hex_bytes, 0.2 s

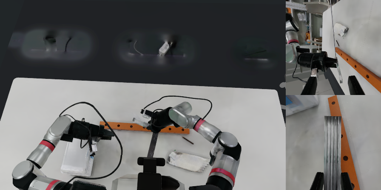R 29 1214 366, -60 80 -5, 24 24 94, 26. L -177 1110 282, 92 37 -10, -38 92 -6, 49. Camera 1352, -1 91 42, 100 1 0

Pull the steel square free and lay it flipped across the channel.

7C98798F469265760FFFF8007F98048008008006A2
